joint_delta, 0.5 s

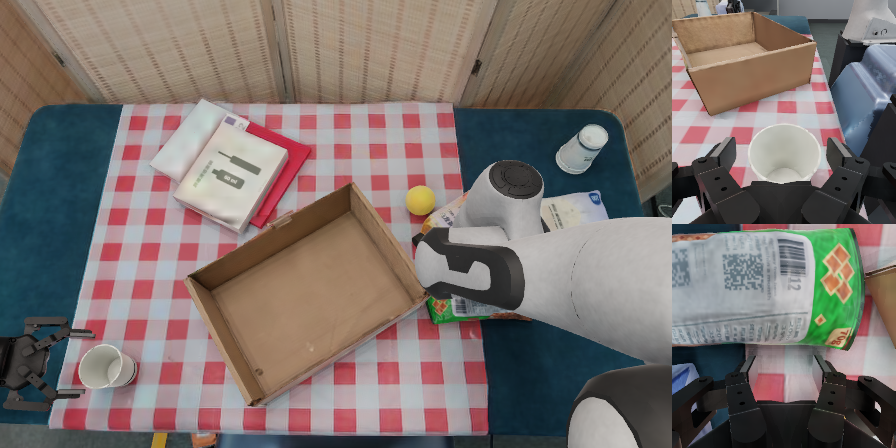R joints -8 22 6 -135 -6 156 136, 505 -261 29, -1 0 -100, -3 100 0, 50. L joints 6 28 45 -134 -48 86 130, 296 392 106, 3 -89 -46, -100 -3 -1, 80. Camera 217 -30 869, 40 1 -92, 1 -100 -1

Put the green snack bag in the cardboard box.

R497495498472495531489500 L388217561372619643304499
